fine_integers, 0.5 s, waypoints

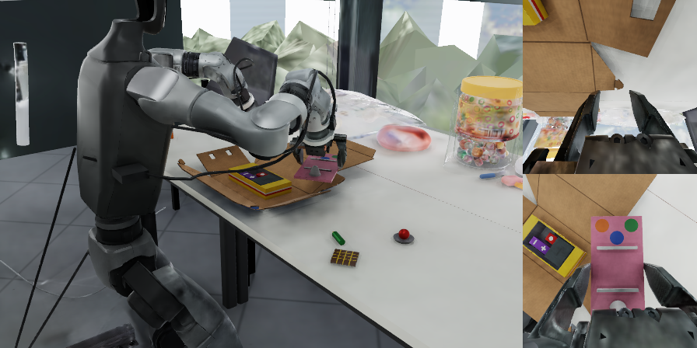R 324 -171 91, 43 34 -84, 61 -79 -1, 74. L 368 127 66, 44 0 -90, -2 100 0, 41. Camera -351 -951 479, 52 77 -37, 83 -56 -1
32439,-17078,9103,-26844,-9115,-7959,7392,36837,12746,6556,-213,26821,-4,4094

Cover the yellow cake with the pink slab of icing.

27856,-3632,6882,-19748,-18115,-5781,6100,36854,12746,6583,-209,26811,-25,4236
